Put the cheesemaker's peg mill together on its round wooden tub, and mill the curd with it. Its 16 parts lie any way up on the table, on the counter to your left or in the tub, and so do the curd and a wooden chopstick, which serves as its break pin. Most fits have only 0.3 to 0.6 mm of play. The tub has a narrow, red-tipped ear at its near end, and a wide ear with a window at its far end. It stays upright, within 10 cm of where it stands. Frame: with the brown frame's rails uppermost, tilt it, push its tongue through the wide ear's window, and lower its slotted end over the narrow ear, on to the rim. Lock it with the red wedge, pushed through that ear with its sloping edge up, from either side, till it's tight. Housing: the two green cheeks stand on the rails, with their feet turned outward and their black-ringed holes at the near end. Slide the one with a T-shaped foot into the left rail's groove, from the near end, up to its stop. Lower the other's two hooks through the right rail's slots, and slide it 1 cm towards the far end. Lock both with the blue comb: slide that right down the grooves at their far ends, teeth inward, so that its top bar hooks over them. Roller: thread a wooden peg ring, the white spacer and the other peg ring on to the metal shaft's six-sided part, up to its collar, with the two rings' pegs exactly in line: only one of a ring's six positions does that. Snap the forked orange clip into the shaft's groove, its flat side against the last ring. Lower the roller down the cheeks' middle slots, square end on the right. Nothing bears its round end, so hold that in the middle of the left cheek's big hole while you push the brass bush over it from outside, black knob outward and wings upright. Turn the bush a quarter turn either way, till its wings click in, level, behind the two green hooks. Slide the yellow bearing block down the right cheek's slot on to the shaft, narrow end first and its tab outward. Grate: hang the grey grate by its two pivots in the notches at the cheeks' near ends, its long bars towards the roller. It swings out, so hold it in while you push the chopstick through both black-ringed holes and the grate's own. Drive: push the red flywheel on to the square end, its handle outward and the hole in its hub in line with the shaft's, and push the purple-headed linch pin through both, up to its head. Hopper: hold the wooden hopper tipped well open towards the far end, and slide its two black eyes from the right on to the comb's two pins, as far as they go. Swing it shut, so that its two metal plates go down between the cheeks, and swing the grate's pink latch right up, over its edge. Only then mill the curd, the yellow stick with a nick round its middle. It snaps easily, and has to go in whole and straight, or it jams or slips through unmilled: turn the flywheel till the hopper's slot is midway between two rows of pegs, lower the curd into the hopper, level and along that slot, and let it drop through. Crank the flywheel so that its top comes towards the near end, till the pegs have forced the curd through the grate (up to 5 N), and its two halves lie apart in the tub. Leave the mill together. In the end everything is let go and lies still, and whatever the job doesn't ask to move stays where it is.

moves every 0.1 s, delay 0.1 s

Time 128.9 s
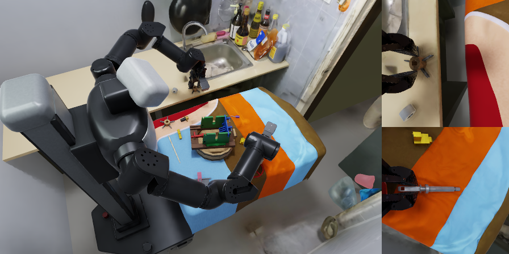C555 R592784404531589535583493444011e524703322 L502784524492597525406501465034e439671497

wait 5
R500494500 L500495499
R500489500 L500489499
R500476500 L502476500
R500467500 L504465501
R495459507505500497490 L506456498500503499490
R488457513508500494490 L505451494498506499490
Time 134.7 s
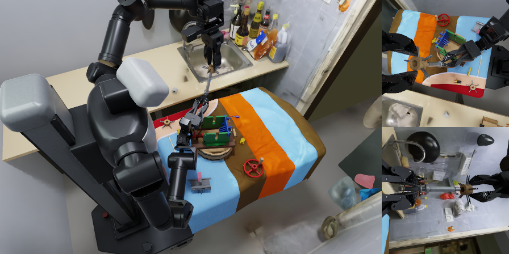C555 R516720450544473586589503455011e476739309 L521683458508599493444510582034e440628485

L499506499500500499490
L499506500
L498505499
L499504499e498494497
L499504499e499493496
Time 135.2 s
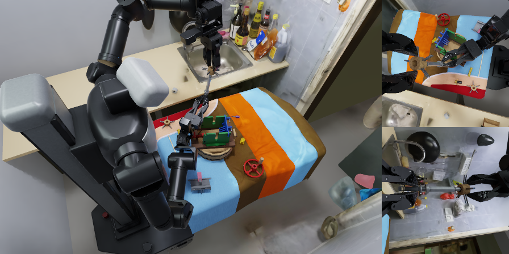C555 R516720450544473586589503455011e476739309 L521685458509599493444510582034e439629486

L499504500
L499504499
L499504499
L499504499
L499504499
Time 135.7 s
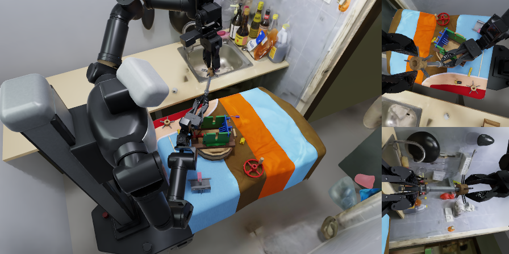C555 R516720450544473586589503455011e476739309 L520687457509599494444510583034e438627485

L500503499
L500503499
L500504499
L499505499
L499505499
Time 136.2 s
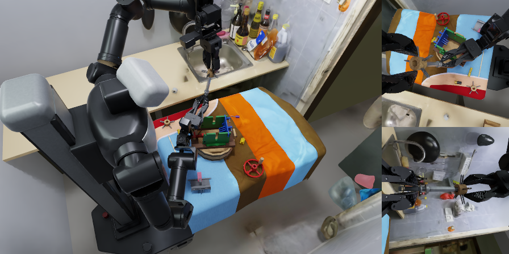C555 R516720450544473586589503455011e476739309 L520688457509599494444510583034e438628486

L499505499
L499503500
L499502500
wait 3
L500503500
L500505500
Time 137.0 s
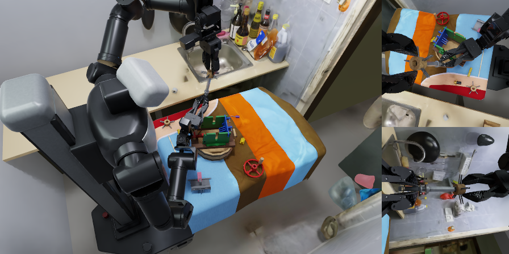C555 R516720450544473586589503455011e476739309 L520690457509599494444510582034e437628486

L499505499
L499504499
L500504499
L500504499
L499505499
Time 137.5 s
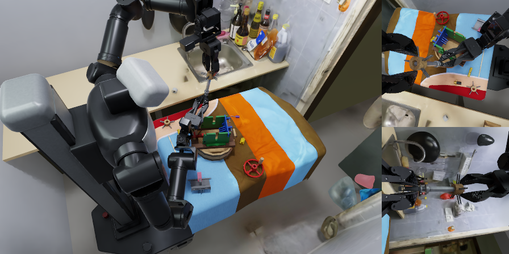C555 R516720450544473586589503455011e476739309 L520691456509599494444510582034e437628486

L499505499
L499503499
hold
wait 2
L499507498500501501508
L498514497
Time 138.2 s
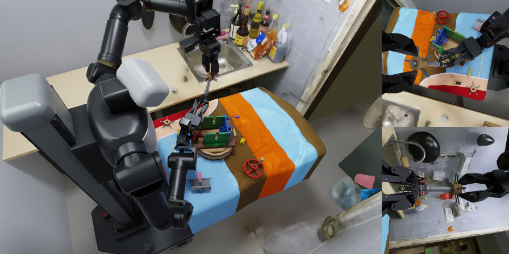C555 R516720450544473586589503455011e476739309 L519693456509599494444510582034e437629487

L497519495
L496520495
L496521495
L496522495
L496520495
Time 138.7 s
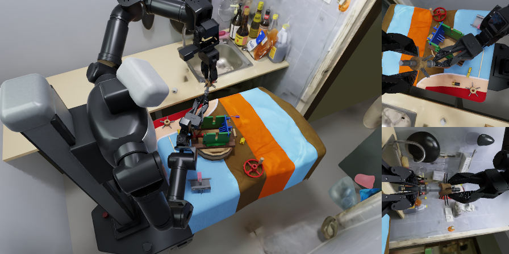C555 R516720450544473586589503455011e476739309 L518702454508599494445510583034e437631488

L496519495500499500500
L497514496
L497509497
L499504498
L499502499
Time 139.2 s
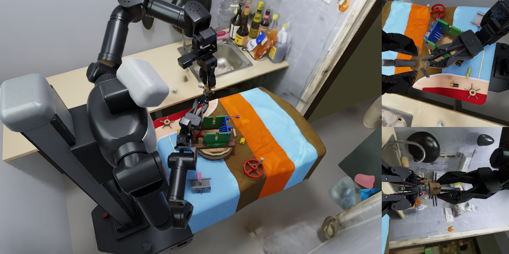C555 R516720450544473586589503455011e476739309 L517709453509599494444510582034e437632489

hold
hold
L500501499500501500514
L500501499500501500509
L499501499500500500506
L500500500
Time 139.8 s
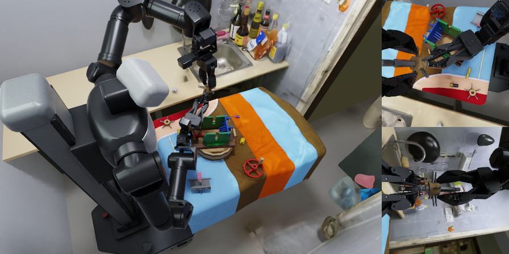C555 R516720450544473586589503455011e476739309 L517709452509599494444510582042e436632489

hold
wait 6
L499493500
L499487501
L499476501
L498467501
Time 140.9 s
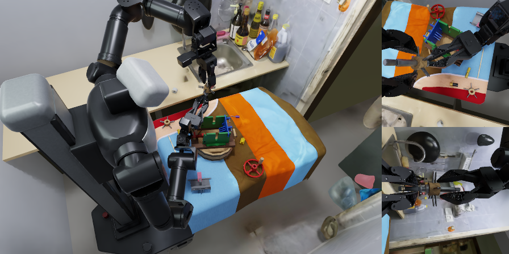C555 R516720450544473586589503455011e476739309 L516706453508600494444509582043e436631489

L499459502
L499457502
L488472505503493499500
L477489509505486500500
L468510512507484501500
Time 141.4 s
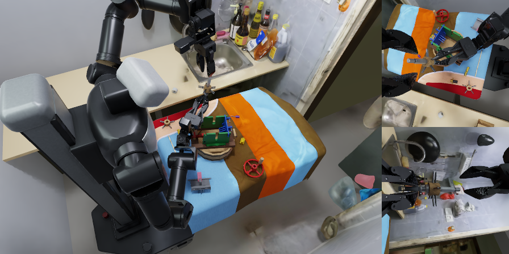C555 R516720450544473586589503455011e476739309 L513690455509600497438508578043e430627488

L468523515508483501500
L469530516508484501506
L471531516507485501506
L472533516507487501507
L474534517508489500505
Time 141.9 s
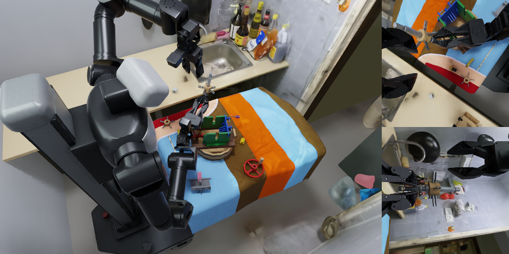C555 R516720450544473586589503455011e476739309 L499702464507599514418498557047e417628491

L475534517508490500506
L476534517508491500500
L476537519508492499505
L475540521509492499500
L473546522509493499500
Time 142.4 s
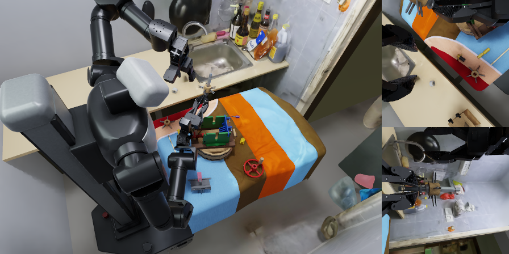C555 R516720450544473586589503455011e476739309 L489717474506596529409493542053e411633494

L473549524510494498500e502516507
L471552524510495498500e508515507
L472553523510495498500
L471553524510496498500
L472554525510498497500
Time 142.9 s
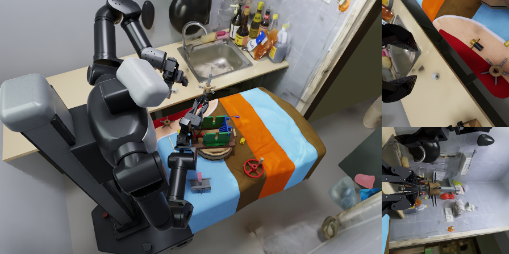C555 R516720450544473586589503455011e476739309 L479741490511586550404495529055e416641497

L472555526510499498500
L473556526510499498500
L477552526509499497500e529554504
L479550524508500498500e514557504
L482538520505499499500
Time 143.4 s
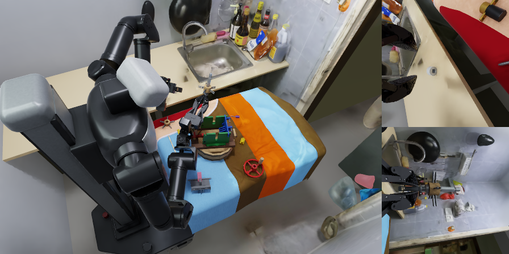C555 R516720450544473586589503455011e476739309 L471765503519574565404500527055e435657498

L488526512503499499500
L497511505
L499505501
L502500499
hold
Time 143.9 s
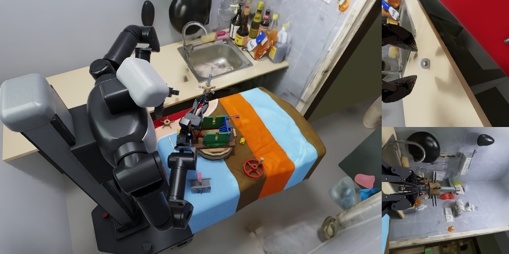C555 R516720450544473586589503455011e476739309 L467774508519571568404500526055e436668498

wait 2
L501505504
L503511509
L503516516
L504518519e474514506
L503515517e476514505
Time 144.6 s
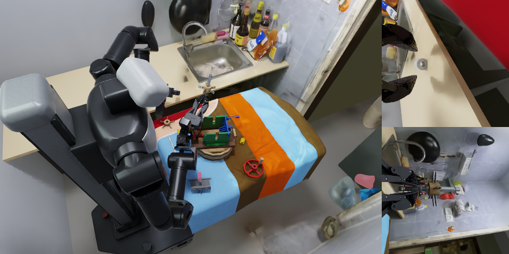C555 R516720450544473586589503455011e476739309 L468779512519571567404500527055e432671499

L501512515
L503510510
L502509509
L502507508
L501506507e491507501
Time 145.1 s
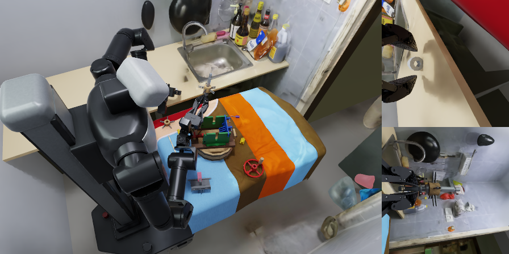C555 R516720450544473586589503455011e476739309 L469784518519571568404500527055e425675501

L501503503e493506501
L499502502
L500501500501500500460
L500500500501500500460
L500500500500500500460
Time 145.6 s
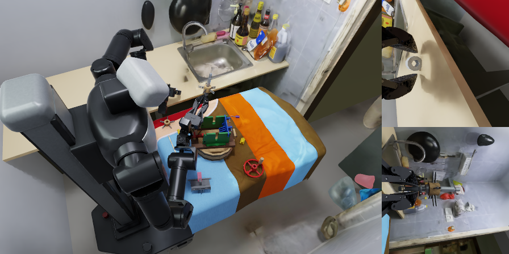C555 R516720450544473586589503455011e476739309 L470786519519571568404500526041e424676501

L500500501500500500468
L500500501500500500468
L500500500500500500468
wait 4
L500494500
L500488499
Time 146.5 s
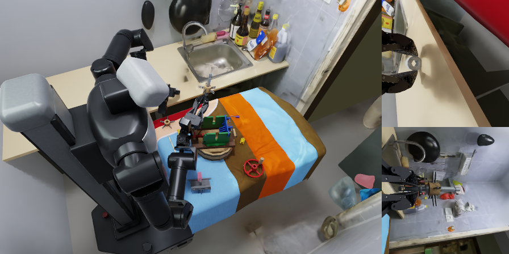C555 R516720450544473586589503455011e476739309 L470785519519570568404500526033e423675501

L499478496
L498470494
L499460491495497500490
L500454489491495500490e454465502
L506448489490493498490
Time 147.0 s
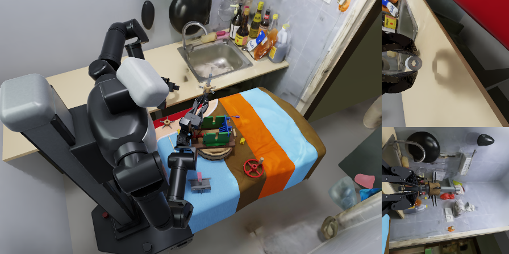C555 R516720450544473586589503455011e476739309 L469771516516574566403500524034e416665502

L506464492493495498490
L509458490492495498490
L506450485487492500490
L516435484486491497490
L518433484485490496490
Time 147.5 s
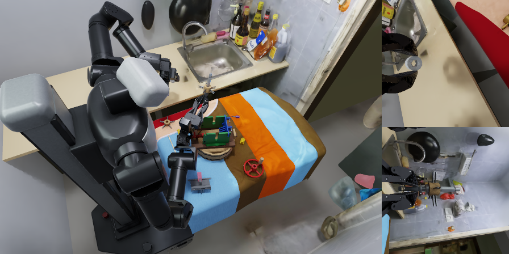C555 R516720450544473586589503455011e476739309 L470750509507586551401502510034e400650499

L519435483484490496490
L523436484484489496490
L524437483483489496490
L525440479482488495490
L525442478481488495490
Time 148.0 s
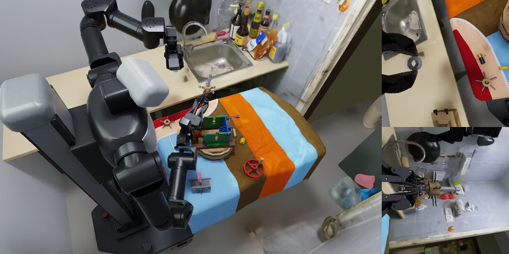C555 R516720450544473586589503455011e476739309 L476720499500598522401503488034e393646496

L526444476480488496490e517472495
L527445477480487496490e519465491
L530448476480486496490
L532452473477486496490
L535457471476487496490
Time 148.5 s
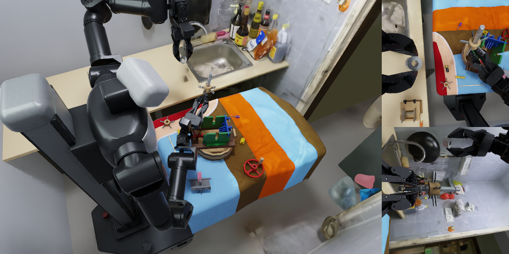C555 R516720450544473586589503455011e476739309 L487697485504599487406500467034e400636494

L537462471476487495490
L538471470477488495490
L539478469477489495490
L540490470477490496490
L540498471477491496490
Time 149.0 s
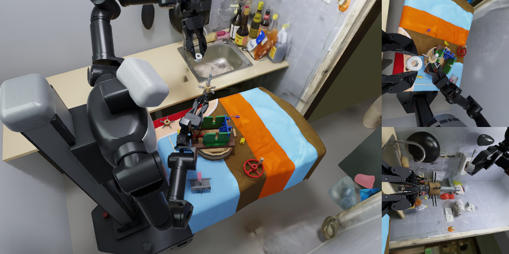C555 R516720450544473586589503455011e476739309 L508679467521581444415487449034e412632493

L534509476481493497490
L529514480485494498490
L517516487491497499490
L506515493497499500490
L501508496
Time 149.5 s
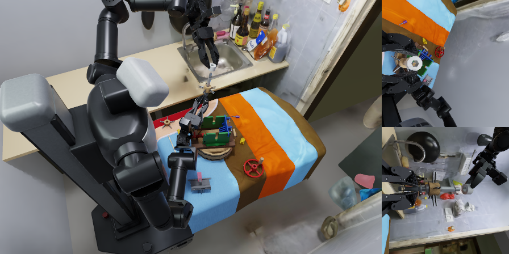C555 R516720450544473586589503455011e476739309 L521683457530563428420476445034e419637496

L499502497
hold
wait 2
L500503499
L499506499
L498507499
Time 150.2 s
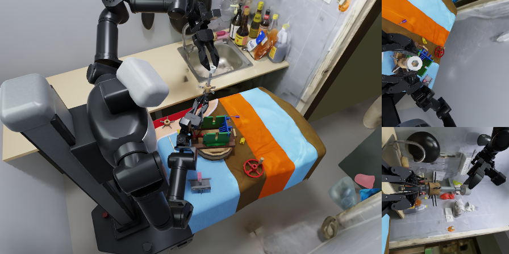C555 R516720450544473586589503455011e476739309 L521685456531562428420476445034e419638496

L498507499
L499506499
L499505499
L499505500
L499505500
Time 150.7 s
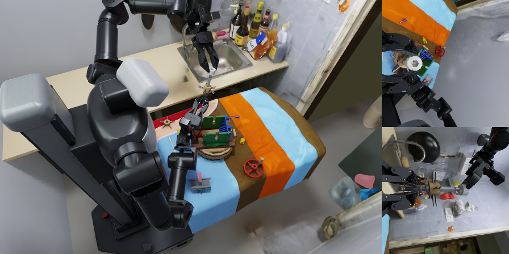C555 R516720450544473586589503455011e476739309 L521687455531562428420476445033e418639496

L499505500
L499505499
L499506499
L498506499
L497507498
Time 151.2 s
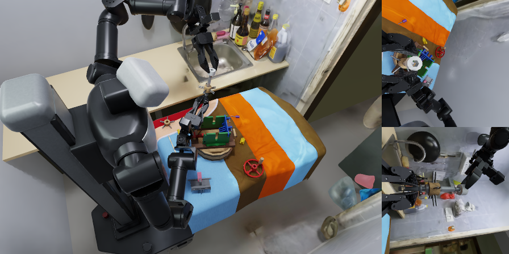C555 R516720450544473586589503455011e476739309 L521688455531562428420476445033e418639497

L498507498
L499505499
L499505499
L499505499
L499505499
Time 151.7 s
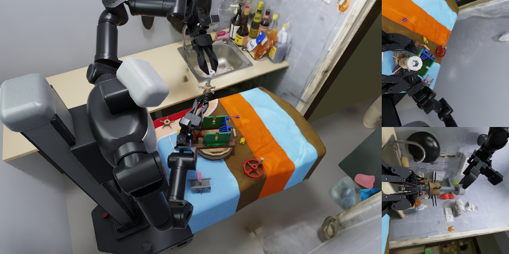C555 R516720450544473586589503455011e476739309 L520690455531562428420476445033e417640497

L499503499
L499502500
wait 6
L499502500
L499504500
L500505500
L500504500
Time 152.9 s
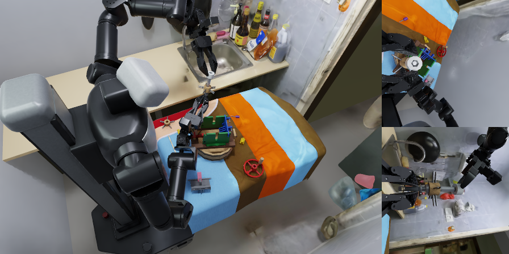C555 R516720450544473586589503455011e476739309 L520692455530562428420476445033e417641497

L500504500
L500504500
L500504500
L500504499
L500503500
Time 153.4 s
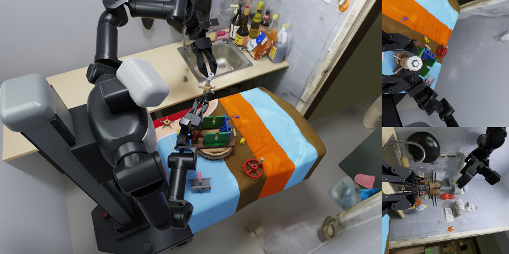C555 R516720450544473586589503455011e476739309 L520694454530562428420476445033e417642498

hold
hold
hold
L499505499500500500508
L498511497
L497516496
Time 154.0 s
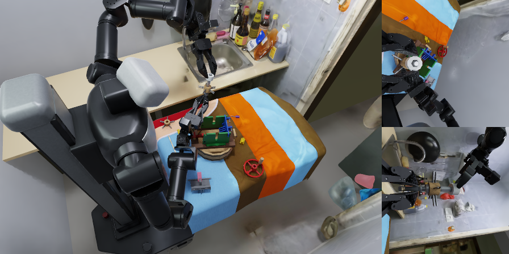C555 R516720450544473586589503455011e476739309 L519696454531562428420476445034e417642498

L497518496
L497516496
L498513497
L499509498
L499507498
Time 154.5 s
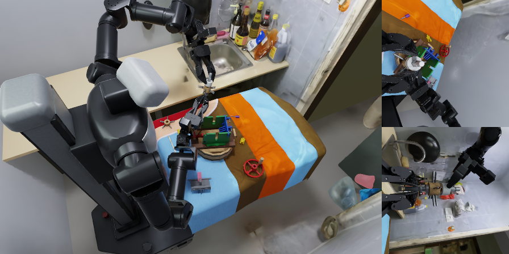C555 R516720450544473586589503455011e476739309 L518703453531562428420476445034e416645499

L499504499
hold
hold
hold
L500500500500500500514
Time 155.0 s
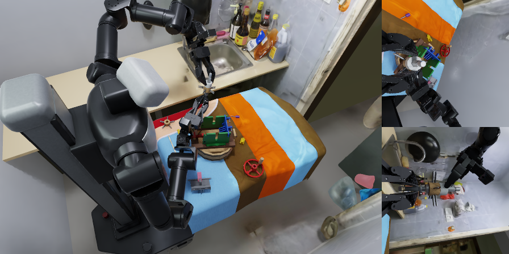C555 R516720450544473586589503455011e476739309 L518704452531562428420476445034e416646499

L500500500500500500509
L500500500500500500506
hold
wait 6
R504497493498500500490 L498496504
R508494487497499501490 L496492509
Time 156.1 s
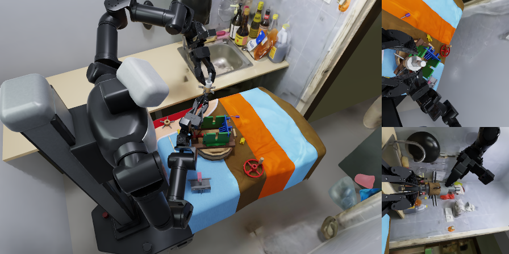C555 R516720450544473586589503455011e476738308 L518704452530562428420476445042e415646499

R515488476495499501490 L493484519
R518486469493498502490 L491479526
R516485472495498501490 L482500518505497504500
R511488479496499500490 L472524508510495510500
R505495490e499496489 L465539497513495513516
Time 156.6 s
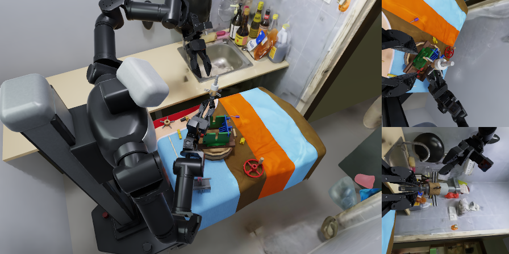C555 R523715439542483589591501458011e482733296 L511702460529567432423474442042e411646499

R502497496e495501497 L465543494514494512516
L463546491514494512520
L462546491514494512513
L462546491515494512516
L463547492515494512511
